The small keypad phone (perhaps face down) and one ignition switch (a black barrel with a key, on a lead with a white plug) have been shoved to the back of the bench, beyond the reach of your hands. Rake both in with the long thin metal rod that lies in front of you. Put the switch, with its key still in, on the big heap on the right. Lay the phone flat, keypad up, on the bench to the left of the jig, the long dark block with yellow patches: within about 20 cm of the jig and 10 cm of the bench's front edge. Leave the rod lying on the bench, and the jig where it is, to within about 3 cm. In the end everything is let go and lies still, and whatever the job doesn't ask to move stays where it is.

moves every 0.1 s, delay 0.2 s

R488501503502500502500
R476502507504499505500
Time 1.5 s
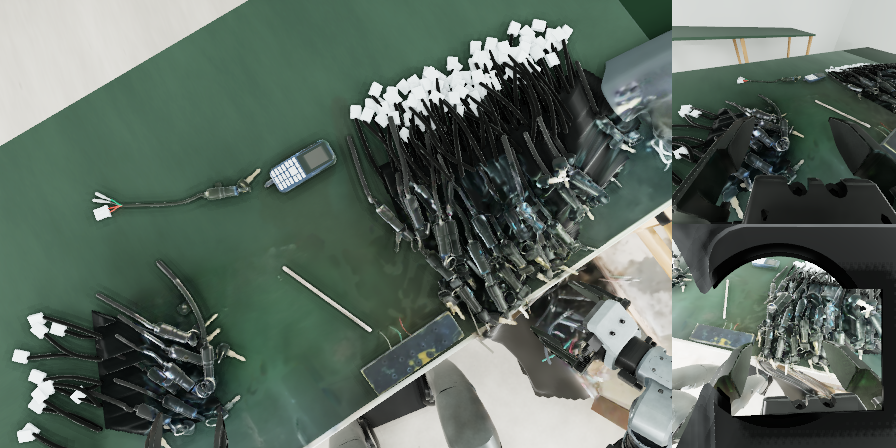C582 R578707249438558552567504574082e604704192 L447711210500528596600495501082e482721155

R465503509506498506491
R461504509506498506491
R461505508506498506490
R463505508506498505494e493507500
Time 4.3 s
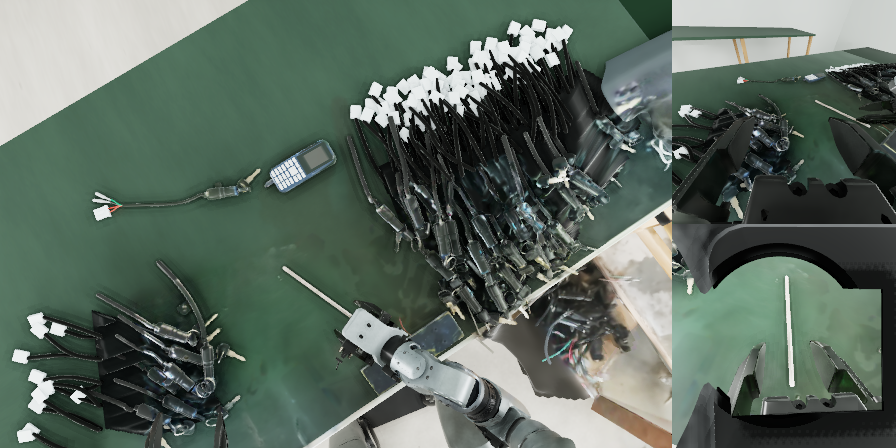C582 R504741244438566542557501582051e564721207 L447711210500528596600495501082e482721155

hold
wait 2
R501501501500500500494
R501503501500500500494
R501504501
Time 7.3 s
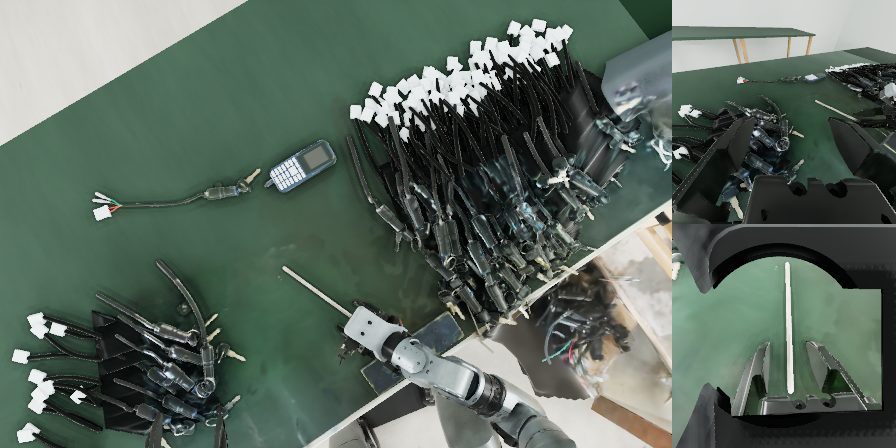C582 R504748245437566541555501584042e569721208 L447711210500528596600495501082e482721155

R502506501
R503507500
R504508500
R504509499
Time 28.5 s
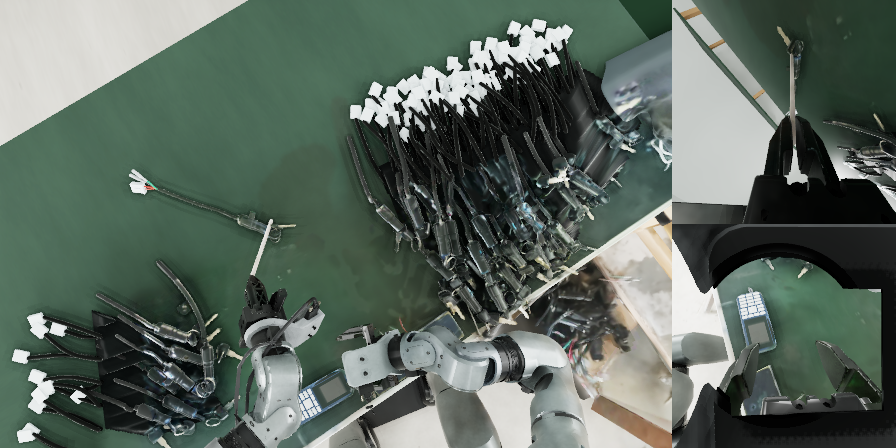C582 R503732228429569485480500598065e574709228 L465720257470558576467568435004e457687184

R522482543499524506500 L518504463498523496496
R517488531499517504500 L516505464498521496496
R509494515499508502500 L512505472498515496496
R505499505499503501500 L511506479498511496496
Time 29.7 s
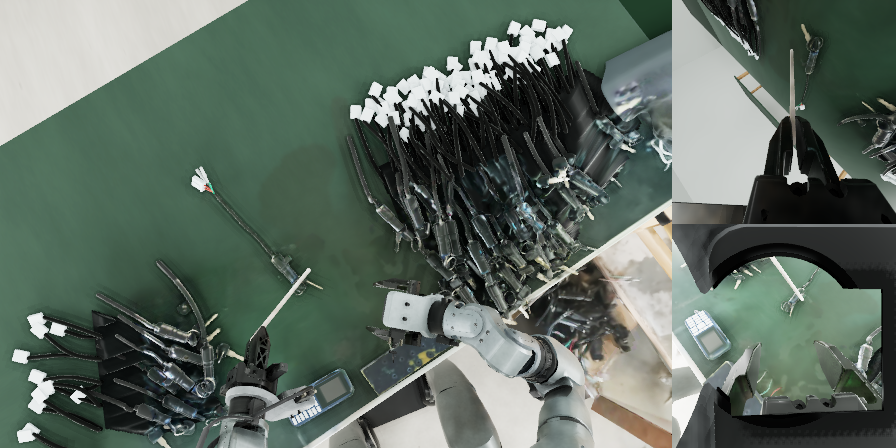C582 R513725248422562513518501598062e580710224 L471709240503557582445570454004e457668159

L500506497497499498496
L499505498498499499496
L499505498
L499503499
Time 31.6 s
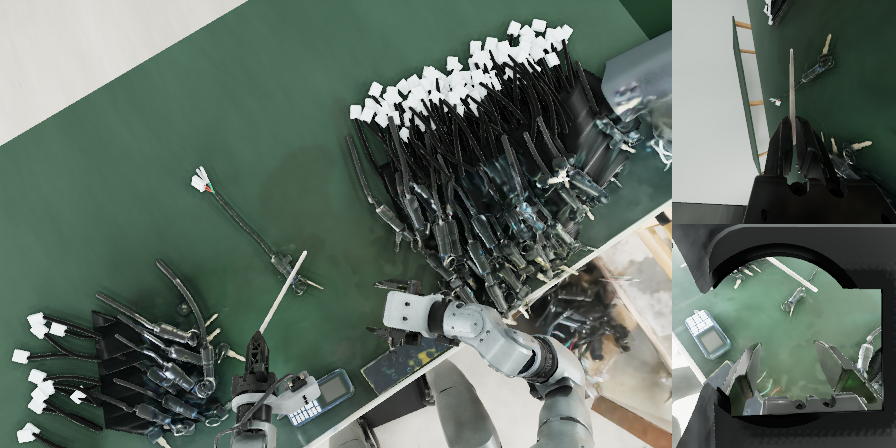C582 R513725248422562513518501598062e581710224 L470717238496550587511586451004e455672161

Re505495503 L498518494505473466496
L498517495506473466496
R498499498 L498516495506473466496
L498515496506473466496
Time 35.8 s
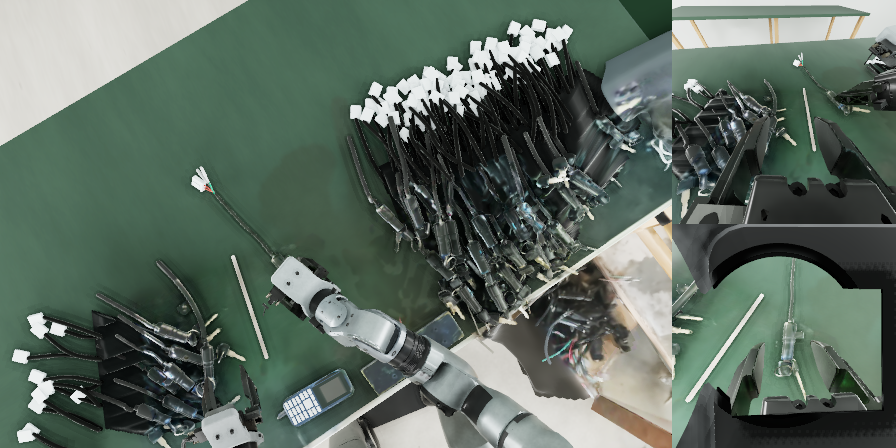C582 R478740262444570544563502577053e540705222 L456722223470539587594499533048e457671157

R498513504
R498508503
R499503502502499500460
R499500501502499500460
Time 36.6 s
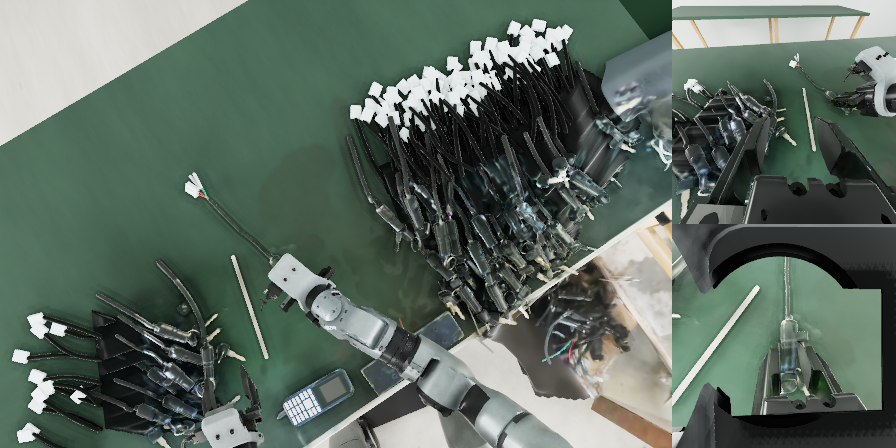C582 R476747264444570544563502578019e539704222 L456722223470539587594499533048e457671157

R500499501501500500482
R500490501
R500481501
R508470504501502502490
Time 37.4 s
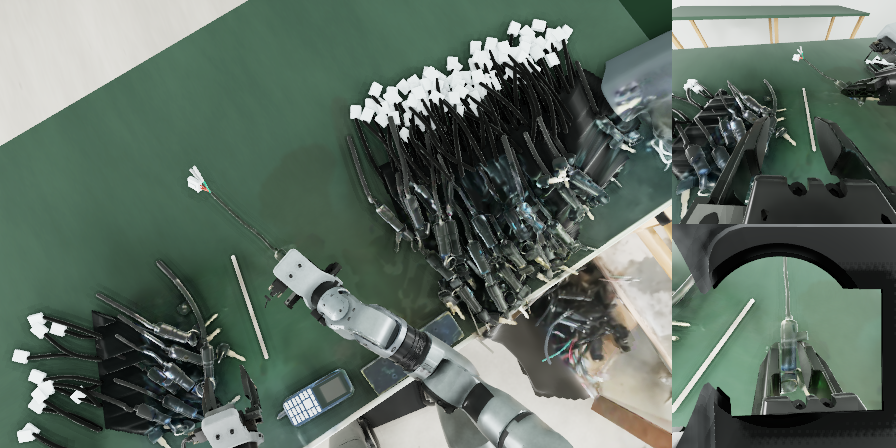C582 R480737266445568548565499576019e542706223 L456722223470539587594499533048e457671157

R546459521507510509490
R552461526508510509490
R554464530508510508490
R554470534507510507490
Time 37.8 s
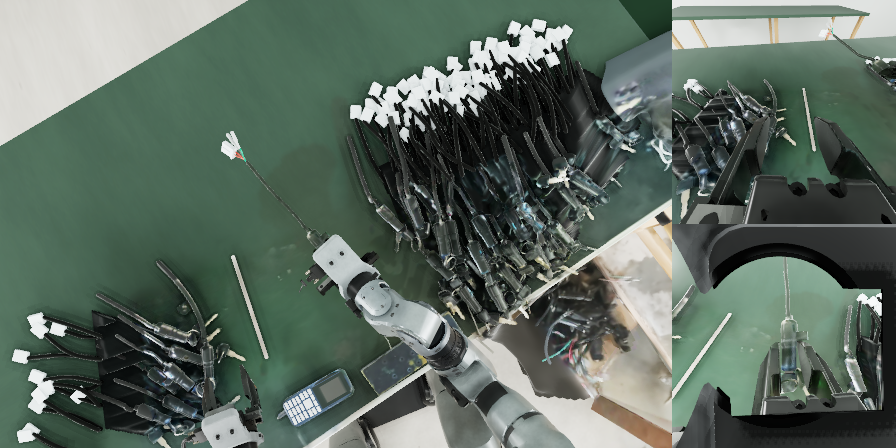C582 R496725273447560559574499567019e550709225 L456722223470539587594499533048e457671157

R552474535506510508490
R555480537504510507490
R557482537502510506490
R560485535499511503490
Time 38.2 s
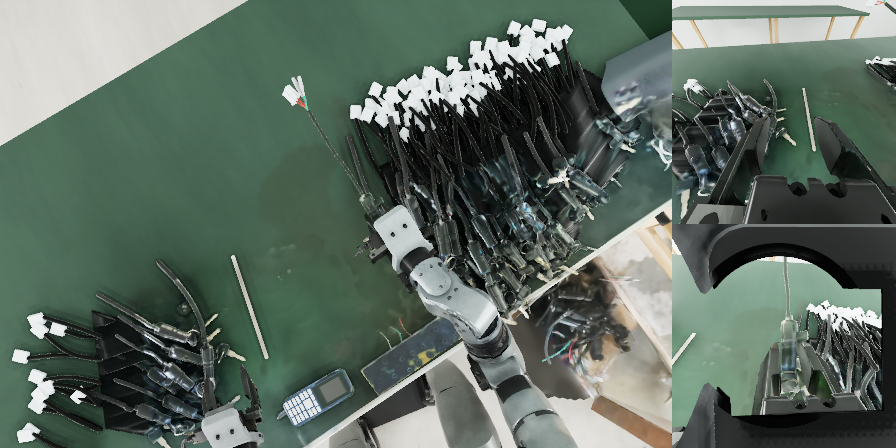C582 R516715286452551571583498556019e560709229 L456722223470539587594499533048e457671157

R563490532495511501490
R566493527490511499490
R570496523486511498490
R566501518483511497490
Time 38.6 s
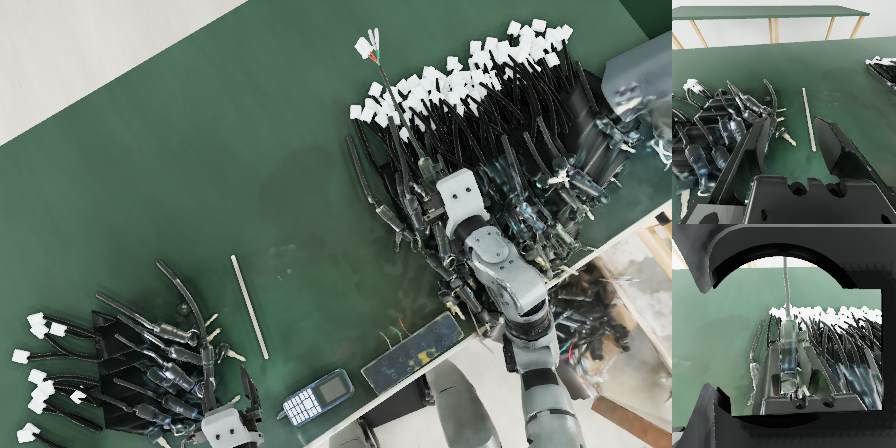C582 R538711299462552577589499545019e572703234 L456722223470539587594499533048e457671157

R563503515483510496490
R550508511485508497490
R542512509489507497490
R525515505494505498490
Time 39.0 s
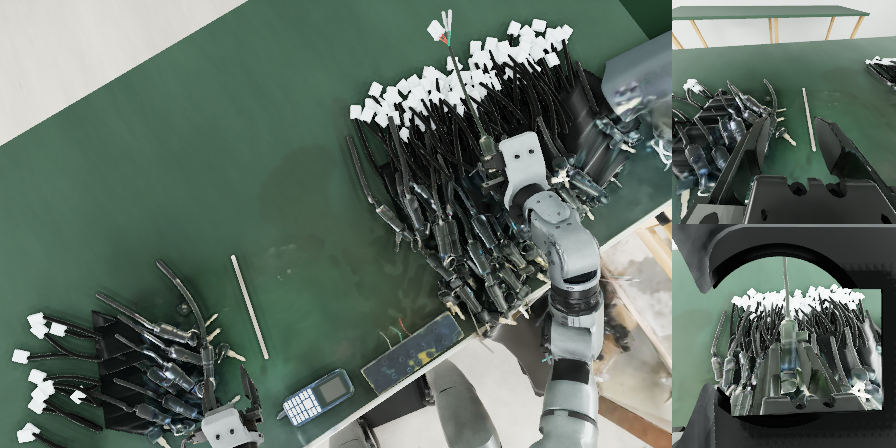C582 R561710306475567570594501534019e580691238 L456722223470539587594499533048e457671157

R514515503498503499490
R506512502
R505512502
R505507503
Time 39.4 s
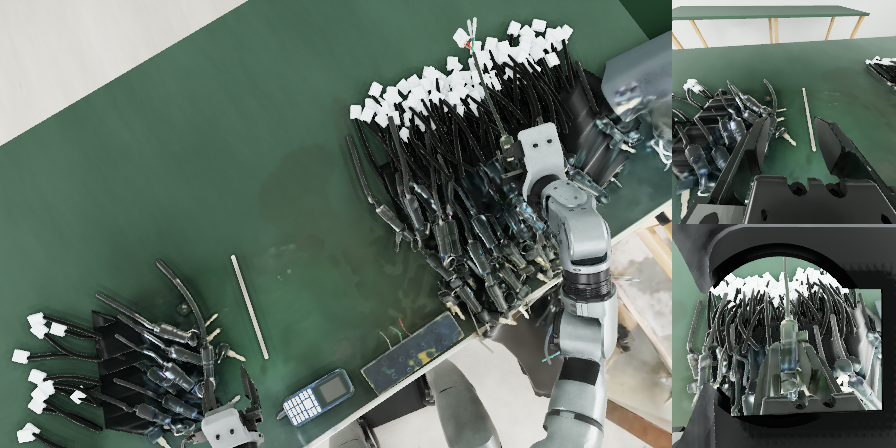C582 R568716307480573565595500530019e582687239 L456722223470539587594499533048e457671157

R505504502
R506504500
R506502500
R506502499
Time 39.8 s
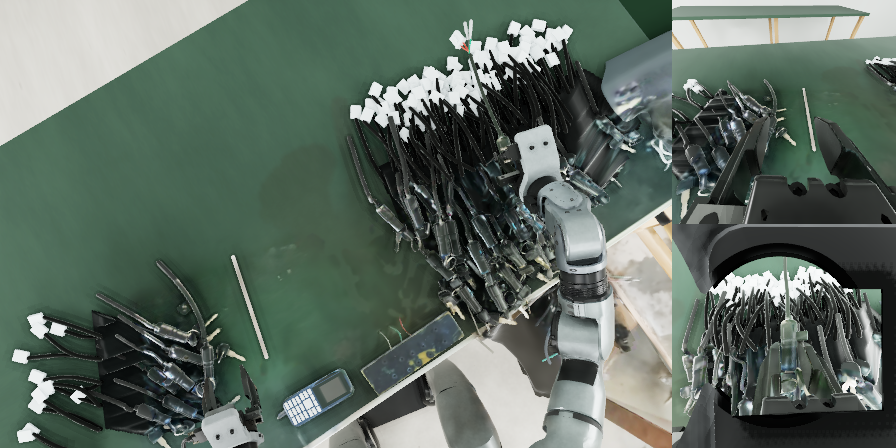C582 R567718308479572566595501530019e582689239 L456722223470539587594499533048e457671157

R506502499
R506502499
R506502499
R505502499
R504502499
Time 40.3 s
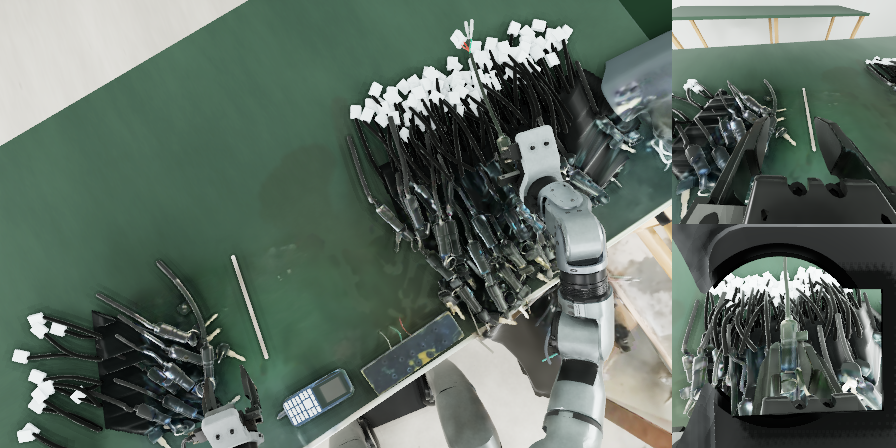C582 R568718308478572566595501530019e582689238 L456722223470539587594499533048e457671157

R503502499
R503502499
R502501500
hold
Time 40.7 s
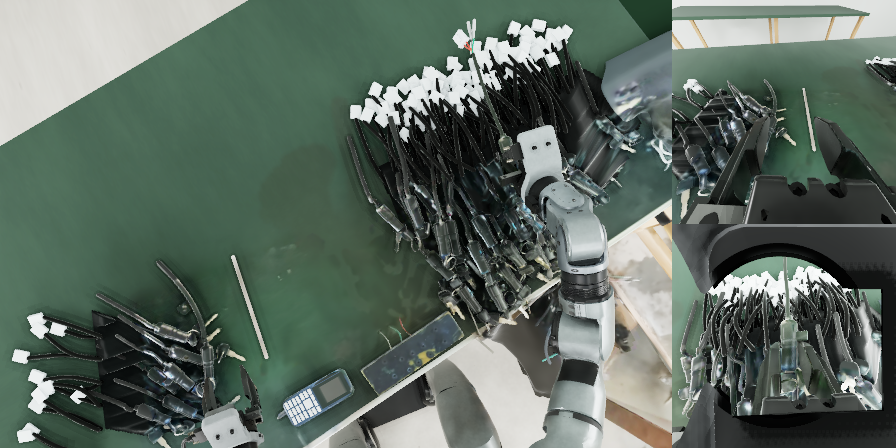C582 R568718308479572566596501529019e582689238 L456722223470539587594499533048e457671157

hold
hold
hold
hold
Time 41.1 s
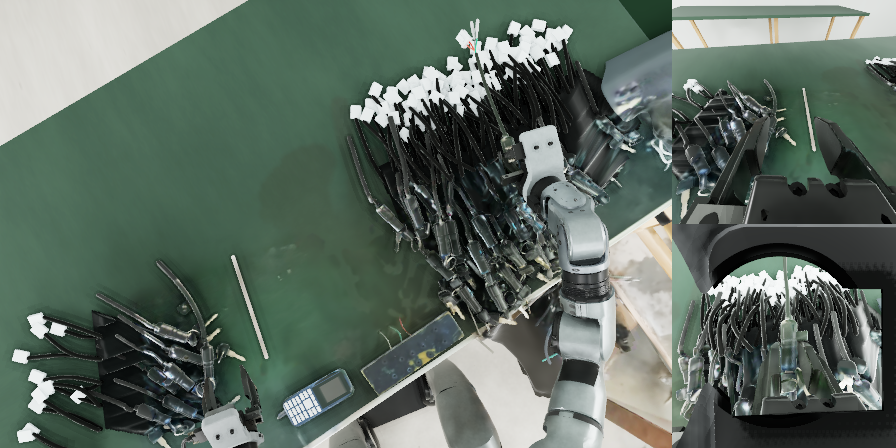C582 R569718308480572566596501528019e583689238 L456722223470539587594499533048e457671157

hold
R500501500500499500540
R501501500500500500540
R500500500500499501536
R499500500500499501516
hold
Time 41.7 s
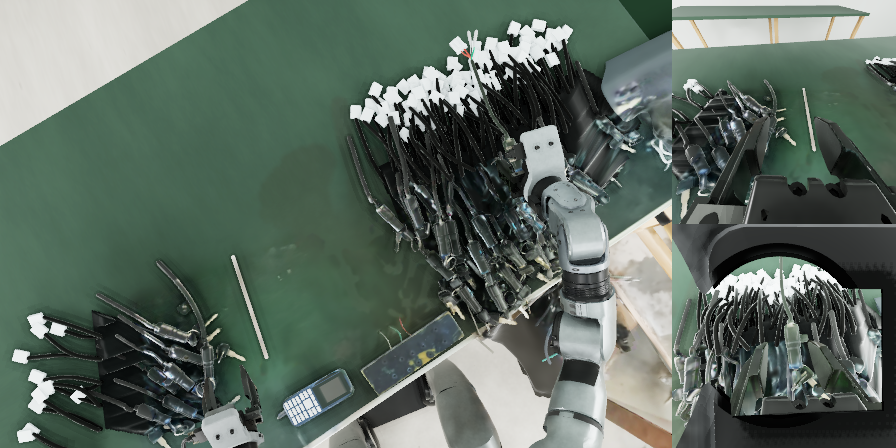C582 R570719308481573566596500528052e583689238 L456722223470539587594499533048e457671157

R498500500
R498491500503499501500
R498482501505499502500
R499468495510500504500
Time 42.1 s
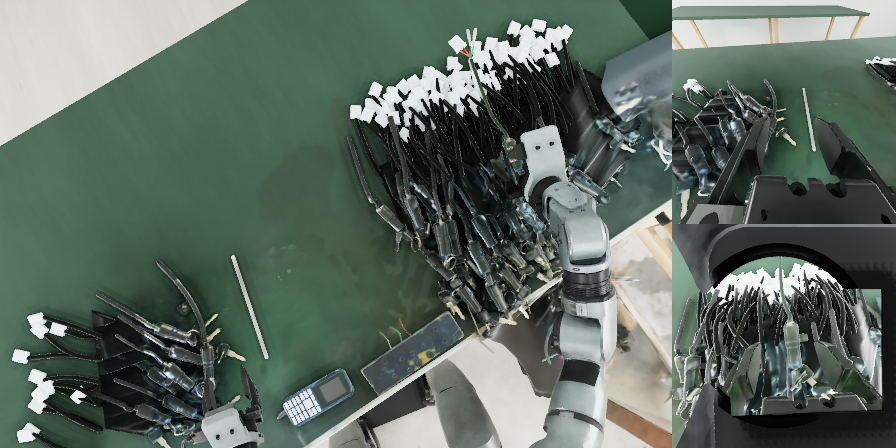C582 R570719308480573566596500528061e583689238 L456722223470539587594499533048e457671157

R500456493517500506500
R500451486521499507500
R501451482523499507500
R500459484519499506500
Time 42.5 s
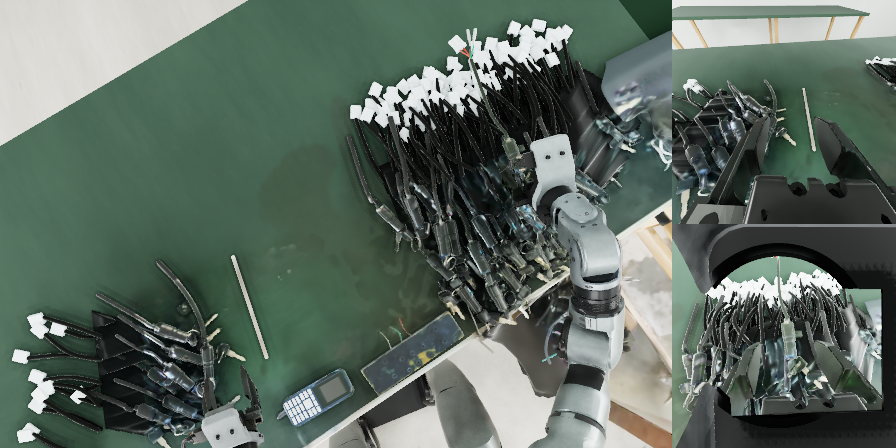C582 R572712305480566572596500528061e586692235 L456722223470539587594499533048e457671157

R500466488515499505500
R500477495509499503500
R499487498505499502500e506499496
R499492501503499502500
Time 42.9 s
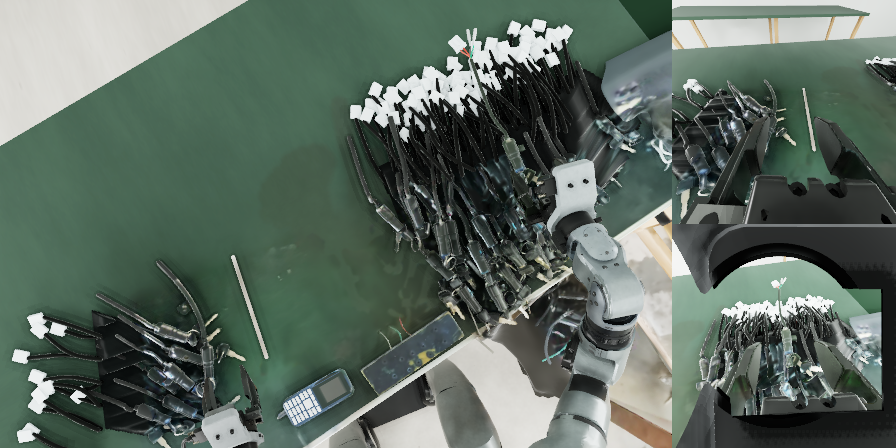C582 R573702299476551582596500528061e590697230 L456722223470539587594499533048e457671157

R498493502503499502500
R498493502503500502500
R499493502503500501500
R499494501
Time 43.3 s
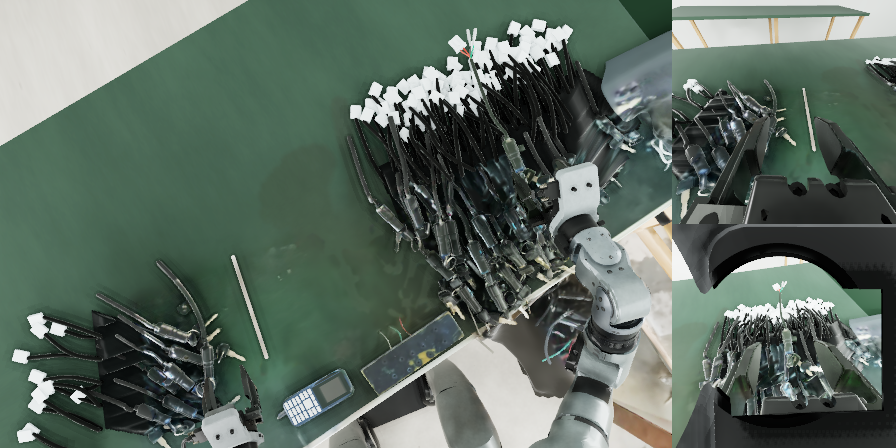C582 R573701299475550583596500528061e591697229 L456722223470539587594499533048e457671157

R498495501
R499497500
hold
hold
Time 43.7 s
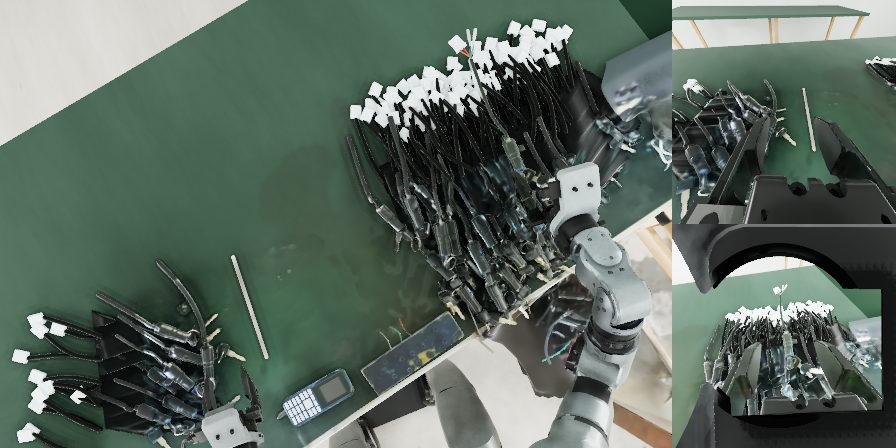C582 R572700299475548584596501529061e591697229 L456722223470539587594499533048e457671157

hold
hold
hold
hold
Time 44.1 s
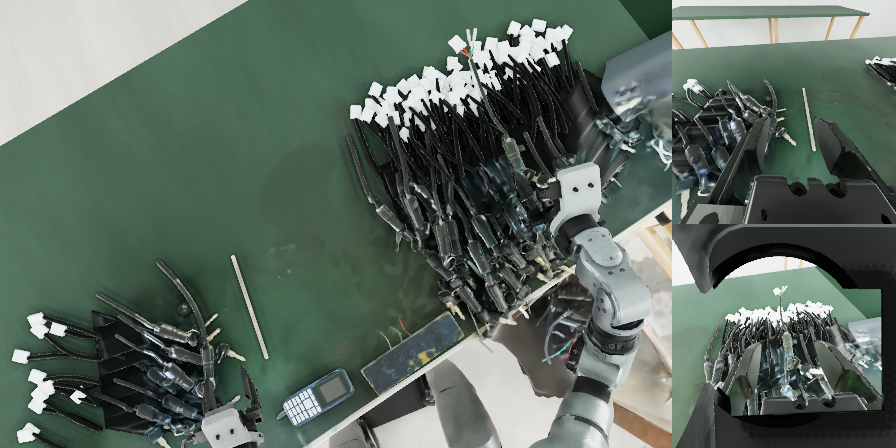C582 R572700299475548584596501529061e591697229 L456722223470539587594499533048e457671157

hold
hold
hold
hold
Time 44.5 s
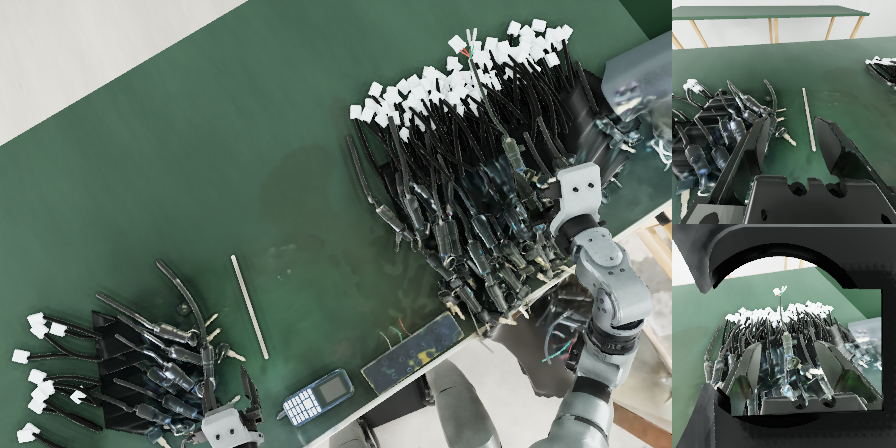C582 R572700299475548584596501529061e591697229 L456722223470539587594499533048e457671157

hold
hold
hold
hold
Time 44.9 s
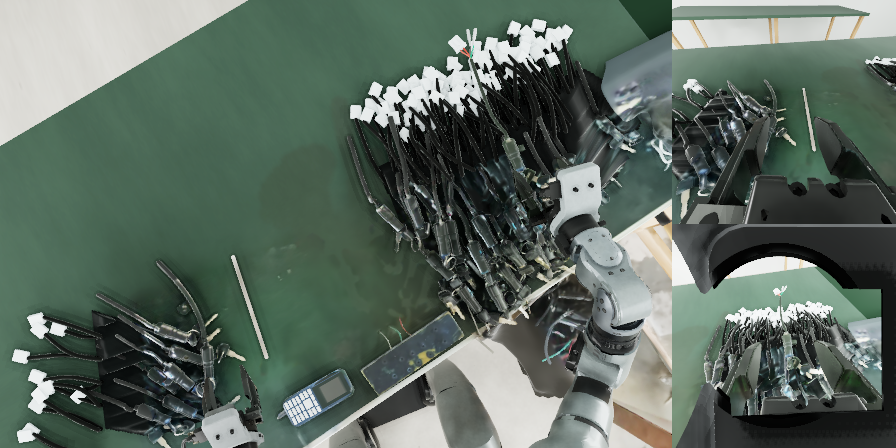C582 R572700299475548584596501529061e591697229 L456722223470539587594499533048e457671157

done
